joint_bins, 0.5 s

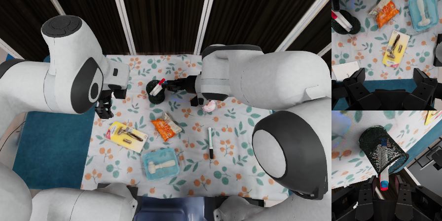R joints 15 22 6 -130 104 133 26, 506 83 127, 19 86 -48, -68 47 56, 35. L joints 1 -40 -1 -155 -1 113 44, 325 248 302, -3 -1 -100, -100 -3 3, 85. Camera 98 36 890, 35 5 -94, 11 -99 -2

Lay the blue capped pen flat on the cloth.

125 120 127 126 120 127 136 0 128 128 128 128 128 128 128 255
